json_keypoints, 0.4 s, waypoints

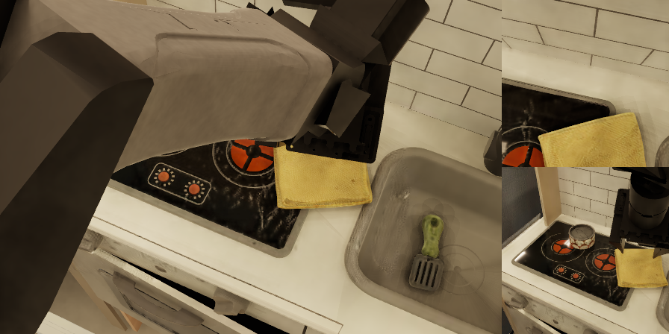R 411 -99 128, 54 11 -83, 22 -97 2, 59. Camera 92 -169 675, 43 19 -88, 41 -91 0
{"arm": {"points": [345.7, -111.7, 228.1, 401.7, -59.9, 127.3, 419.4, -137.3, 128.6]}}

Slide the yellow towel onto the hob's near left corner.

{"arm": {"points": [354.5, -106.8, 189.8, 408.0, -54.8, 87.8, 426.2, -131.9, 88.9]}}
